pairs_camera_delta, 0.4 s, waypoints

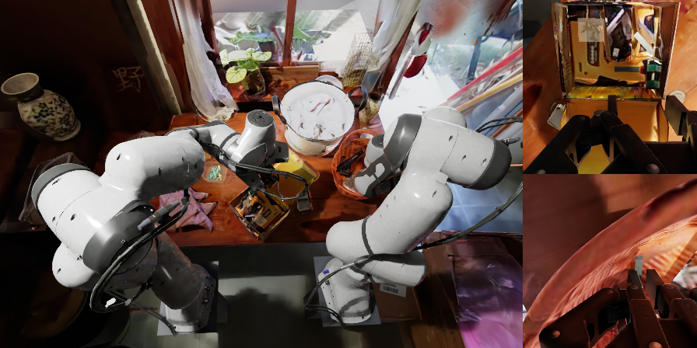R 465 60 1218, 20 49 85, -95 -10 28, 14. L -2 27 1032, 0 51 86, -71 -61 36, 54. Camera 1105, 0 -50 -87

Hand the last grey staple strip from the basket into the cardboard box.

R: position x=-6 y=+4 z=+1 rotation rx=+0.0 ry=-1.7 rz=+0.4 grip=-14 | L: position x=+0 y=+0 z=+0 grip=+1
